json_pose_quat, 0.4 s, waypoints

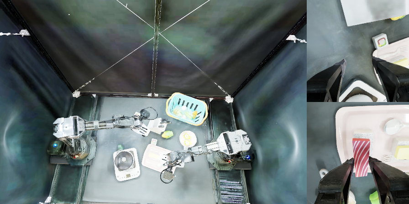R -59 -124 60, 0 -2 -100, 29 96 -2, 23. L 112 64 115, 7 -25 -97, -50 -85 18, 45. Camera -212 12 1258, 43 -1 -90, 3 -100 3
{"right": {"position": [-0.059, -0.124, 0.060], "rotation": [0.002, 0.149, 0.989, -0.008], "gripper": 0.023}, "left": {"position": [0.112, 0.064, 0.115], "rotation": [0.111, 0.959, -0.254, 0.066], "gripper": 0.045}}

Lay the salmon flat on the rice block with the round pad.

{"right": {"position": [-0.056, -0.118, 0.043], "rotation": [-0.004, 0.156, 0.988, 0.000], "gripper": 0.013}}
